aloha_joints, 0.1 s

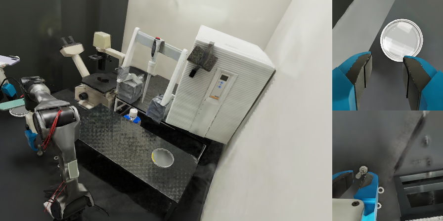R joints 68 99 -83 -1 67 127, 156 53 59, 5 8 -100, 96 -28 2, 26. L joints 22 67 -64 3 69 132, 250 382 97, 27 13 -95, 39 -92 -1, 44. Camera -242 -525 782, 82 19 -54, 38 -88 27
[0.392, 1.171, -1.110, 0.057, 1.207, 2.311, 0.28, 1.180, 1.726, -1.443, -0.011, 1.162, 2.221, 0.17]

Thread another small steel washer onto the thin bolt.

[0.392, 1.171, -1.110, 0.057, 1.207, 2.311, 0.28, 1.188, 1.685, -1.418, -0.008, 1.160, 2.104, 0.18]
